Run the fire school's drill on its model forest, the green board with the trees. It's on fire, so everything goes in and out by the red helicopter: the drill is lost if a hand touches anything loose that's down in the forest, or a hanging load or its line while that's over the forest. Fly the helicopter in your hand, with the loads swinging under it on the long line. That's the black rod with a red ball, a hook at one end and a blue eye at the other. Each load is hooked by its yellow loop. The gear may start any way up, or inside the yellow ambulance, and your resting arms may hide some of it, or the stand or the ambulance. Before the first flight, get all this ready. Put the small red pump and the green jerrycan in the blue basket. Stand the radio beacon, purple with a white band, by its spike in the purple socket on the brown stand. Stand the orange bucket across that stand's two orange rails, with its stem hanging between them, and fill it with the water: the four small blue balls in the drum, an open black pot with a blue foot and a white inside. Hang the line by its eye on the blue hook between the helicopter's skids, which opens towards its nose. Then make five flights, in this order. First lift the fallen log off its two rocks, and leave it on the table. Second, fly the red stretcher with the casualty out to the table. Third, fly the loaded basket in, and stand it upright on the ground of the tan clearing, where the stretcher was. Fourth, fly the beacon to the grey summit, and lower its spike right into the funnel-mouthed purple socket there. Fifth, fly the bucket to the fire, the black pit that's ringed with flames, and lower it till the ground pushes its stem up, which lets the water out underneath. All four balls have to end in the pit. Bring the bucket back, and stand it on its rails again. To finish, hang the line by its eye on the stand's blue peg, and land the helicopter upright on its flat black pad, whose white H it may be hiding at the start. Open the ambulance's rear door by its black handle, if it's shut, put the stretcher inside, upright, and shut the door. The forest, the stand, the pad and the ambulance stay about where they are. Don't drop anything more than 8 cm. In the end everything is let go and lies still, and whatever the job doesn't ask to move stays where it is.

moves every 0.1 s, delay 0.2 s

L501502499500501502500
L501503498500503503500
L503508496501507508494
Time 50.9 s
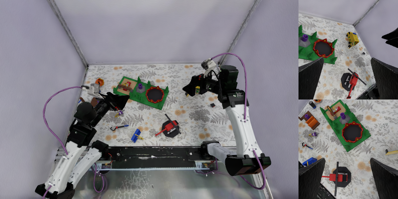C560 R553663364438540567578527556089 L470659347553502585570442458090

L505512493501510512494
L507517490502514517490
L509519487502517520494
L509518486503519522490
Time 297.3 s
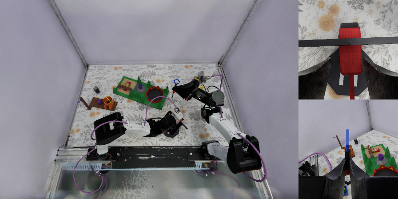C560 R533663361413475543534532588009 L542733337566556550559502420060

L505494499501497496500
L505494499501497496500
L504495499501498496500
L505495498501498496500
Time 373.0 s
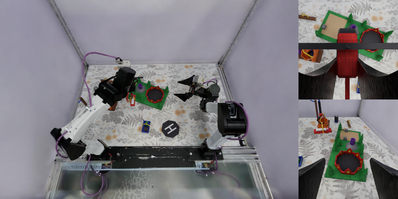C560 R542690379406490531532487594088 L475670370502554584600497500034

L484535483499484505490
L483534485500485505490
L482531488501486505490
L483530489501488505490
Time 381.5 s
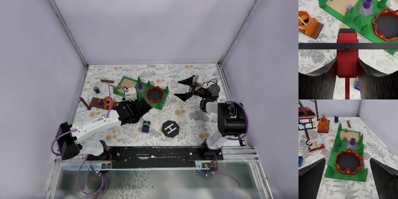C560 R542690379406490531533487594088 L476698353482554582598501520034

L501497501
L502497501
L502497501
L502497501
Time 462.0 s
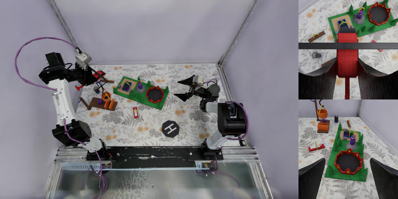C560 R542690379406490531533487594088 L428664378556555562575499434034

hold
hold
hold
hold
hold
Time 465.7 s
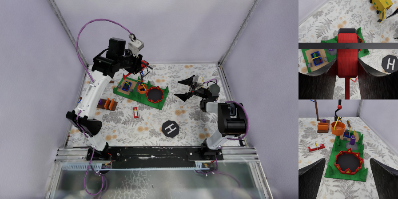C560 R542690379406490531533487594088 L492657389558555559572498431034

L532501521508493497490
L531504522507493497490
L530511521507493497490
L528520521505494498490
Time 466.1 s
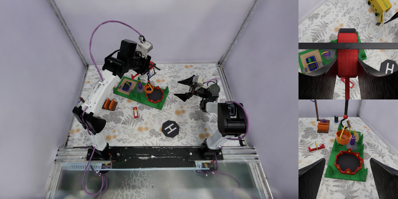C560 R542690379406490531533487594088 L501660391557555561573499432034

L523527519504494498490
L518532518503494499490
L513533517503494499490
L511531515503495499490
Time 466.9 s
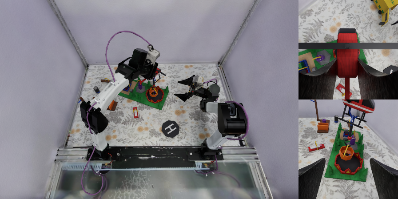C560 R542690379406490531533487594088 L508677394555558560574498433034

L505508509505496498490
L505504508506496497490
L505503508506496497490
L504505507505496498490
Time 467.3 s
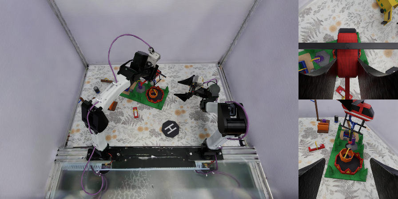C560 R542690379406490531533487594088 L509682395555558560574499433034

L503503506505496498490
L504500506506496497490
L503502505505496498490
L503501504505496498490
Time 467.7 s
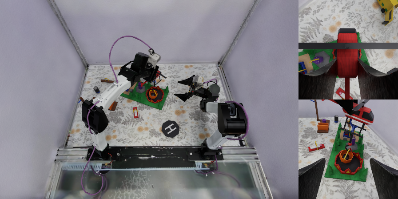C560 R542690379406490531533487594088 L509684396555558560574499433034

L502498504505496498490
L502498504505496498490
L502497503505496498490
L502497503505496498490
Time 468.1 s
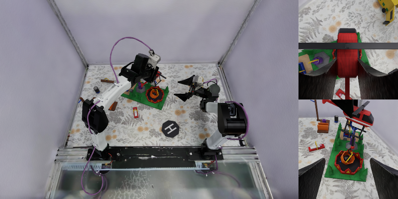C560 R542690379406490531533487594088 L509686396555558560574499433034

L502496503505496498490
L502495503505496498490
L502495502505496498490
L502495502505496498490
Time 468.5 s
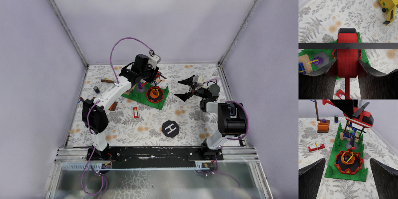C560 R542690379406490531533487594088 L509687396555558560574499433034

L502495502505496498490
L501494502505496498490
L501494502505496498490
L501494502505496498490
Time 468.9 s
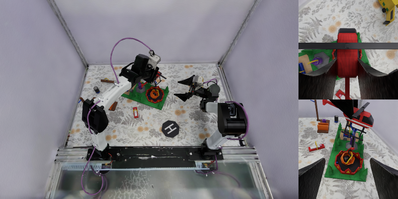C560 R542690379406490531533487594088 L509687396555558560574499433034

L501494502505496498490
L501493502505496498490
L501493502505496498490
L501492502504496498490
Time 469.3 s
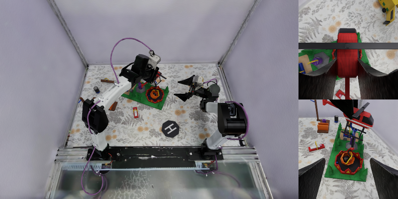C560 R542690379406490531533487594088 L509687396555558560574499433034

L501490503504496498490
L501490503504497498490
L501490502504497498490
L502490502504497498490
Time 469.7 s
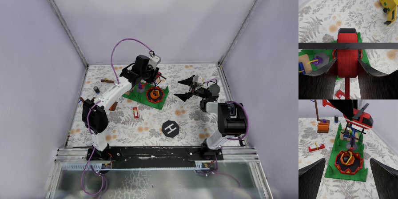C560 R542690379406490531533487594088 L509688396554558561575499434034

L502490502504497498490
L502490502504497498490
L501490502504498498490
L501490502504498498490
L501490502504498498490
L501491502504498498490
L501491502504498498490
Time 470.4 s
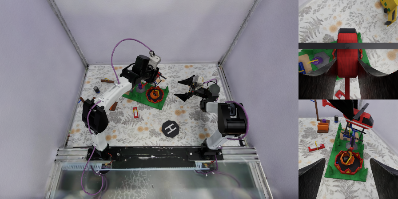C560 R542690379406490531533487594088 L509688396554558561575499434034

L501491501504498498490
L501491501503498498490
L501492501503498498490
L500492501503498498490
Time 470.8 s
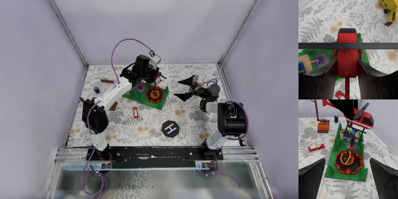C560 R542690379406490531533487594088 L510687396554557562576500434034

L500492501503498498490
L500492501503499498490
L500492501503499498490
L500492501503499498490
L500492501503499498490
L500492501504498498490
L500493501503499498490
L500494501503499498490
L501495501
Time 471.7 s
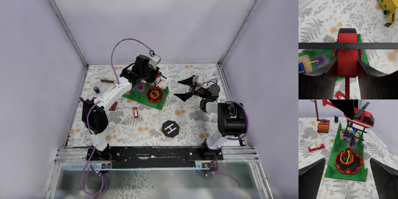C560 R542690379406490531533487594088 L510687396554556562576500435034

L501495501
L501495501
L501495501
L500495501
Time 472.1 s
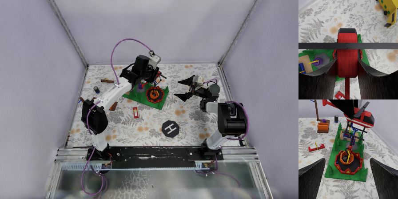C560 R542690379406490531533487594088 L510687397554556563576500435034

L500495501
L500495501
L500495501
L500495501
L500495501
L500495501
L500495501
L500496501
L501498501
L501500500
hold
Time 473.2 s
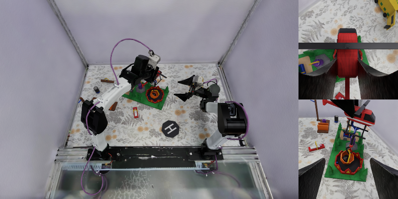C560 R542690379406490531533487594088 L510685397555554564576500435034

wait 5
L499499500
hold
L500498500
L500496500
L499493500
L500491500
L500486500
L499481500
L500475500
L500472501
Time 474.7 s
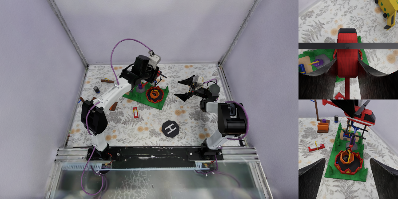C560 R542690379406490531533487594088 L510685397554554564576500435034

L499473500
L499476500
L499481500497500503490
L499486501496500503490
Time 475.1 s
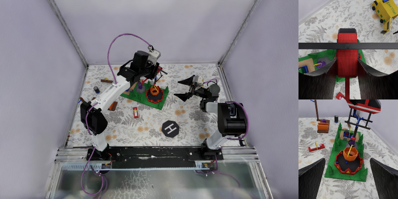C560 R542690379406490531533487594088 L510674397556550566576500435034

L499495502495500504490
L499503502493500505490
L500507502493500505490
L500507503494500504490
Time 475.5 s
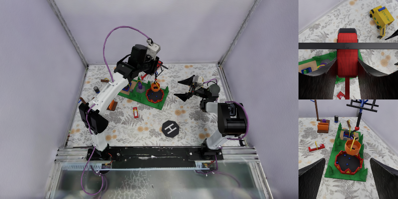C560 R542690379406490531533487594088 L510665396556549567576501435034

L500509502495500504490
L500509502495500504490
L501510503496500503490
L501511505496500503490
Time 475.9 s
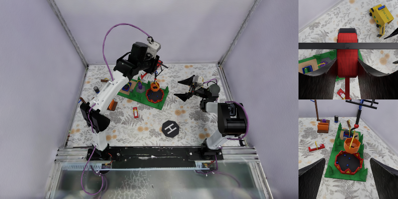C560 R542690379406490531533487594088 L510663396556551566576500435034

L500512505496500503490
L501512504496500503490
L501511504497500503490
L502510505497500502490
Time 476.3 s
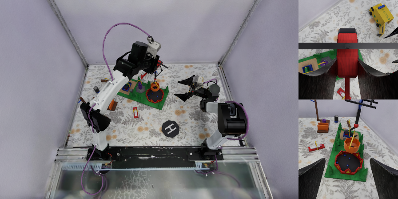C560 R542690379406490531533487594088 L510663396555551565576500435034

L501509505497500502490
L501510505497500502490
L502509505497500502490
L502510505497500502490
L502510505497500502490
L502510505497500502490
L502510505497500502490
L502509505497500502490
L502509504497500502490
L501507502
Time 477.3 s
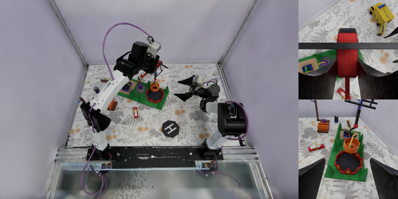C560 R542690379406490531533487594088 L510664396555552565576500435034

L500504500
hold
hold
hold
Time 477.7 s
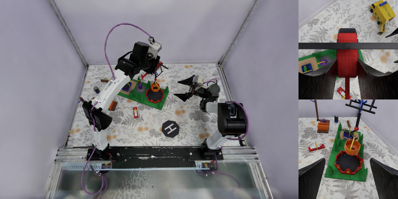C560 R542690379406490531533487594088 L510666396554554564576500435034

hold
hold
hold
L500502500
hold
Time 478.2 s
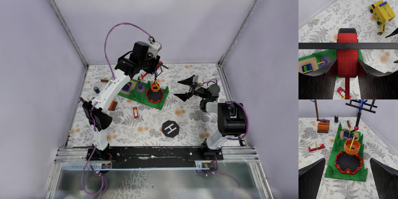C560 R542690379406490531533487594088 L510665397554554564576500435034

hold
hold
hold
hold
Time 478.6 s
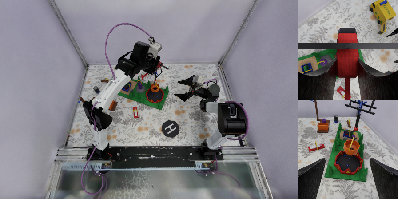C560 R542690379406490531533487594088 L510666396554555564576500435034

hold
L500499500
L500497500
L500496500501500499490
L498493499
L496492499502500499490
L491487497
L486482496503499498490
L477476494503499498490
L469470491504499497490
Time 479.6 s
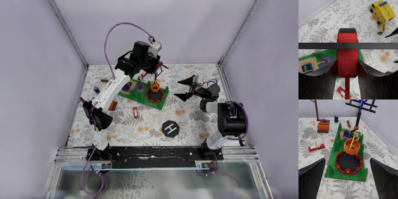C560 R542690379406490531533487594088 L510665396554554564576500435034

L459464487505499497490
L454461483505499497490
L451468480504500498490
L450481480
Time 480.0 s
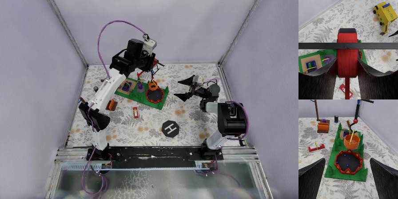C560 R542690379406490531533487594088 L501657396553551568579500438034

L461496483498501502490
L463503484497501503490
L463505483497502503490
L464505483497502502490
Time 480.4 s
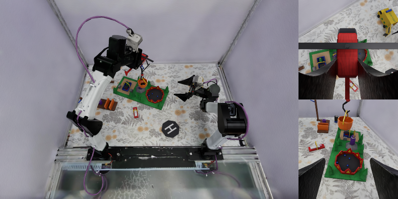C560 R542690379406490531533487594088 L488649393552548571581500441034

L459501482498502502490
L458499481499502501490
L464502481498503502490
L462507481498502502490
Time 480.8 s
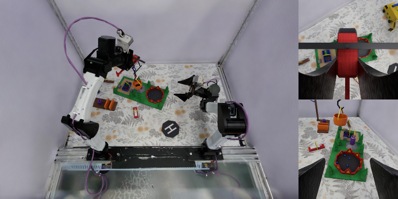C560 R542690379406490531533487594088 L477649391550549571582500443034

L463509481497503502490
L466511482497503501490
L464512482497503501490
L465514481498504501490
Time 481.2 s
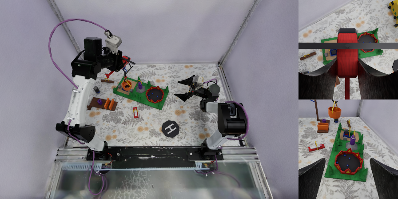C560 R542690379406490531533487594088 L462649388547550573584500446034

L470515481498504501490
L468517481498504501490
L469518481498504501490
L474518483498505500490
